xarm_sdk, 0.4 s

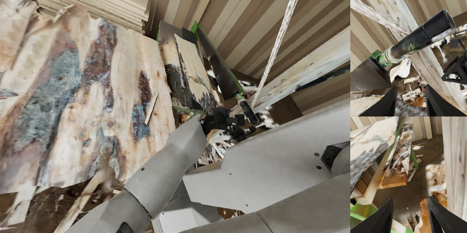R 239 -285 340, 94 -26 -23, -32 -91 -28, 40. L 267 -68 520, 8 -100 -3, -85 -5 -53, 34. Camera 158 461 885, 34 -51 -79, -37 -85 38
right.set_servo_cartesian([239.2, -285.3, 339.7, -129.4, -68.9, -67.9])
right.set_gripper_position(381)
left.set_servo_cartesian([267.3, -68.3, 520.1, -93.4, -58.2, -172.5])
left.set_gripper_position(323)

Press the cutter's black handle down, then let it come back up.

right.set_servo_cartesian([239.2, -285.3, 339.6, -129.5, -68.9, -67.8])
left.set_servo_cartesian([260.9, -77.5, 579.5, -95.6, -74.2, -177.8])
left.set_gripper_position(341)
